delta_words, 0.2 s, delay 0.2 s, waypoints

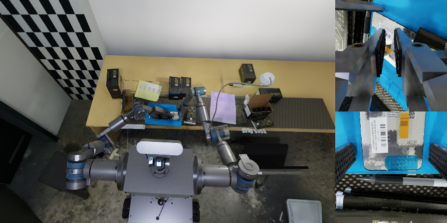R 115 1298 661, -17 99 1, 8 0 100, 82. L 52 1266 638, 69 71 15, -69 71 -15, 10. Camera 1307, 2 88 48, 100 -2 0

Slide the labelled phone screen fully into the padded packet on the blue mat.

R left 1 near 1 tipaway 0 open 2 L left 19 up 4 away 3 tipaway 0 open 1
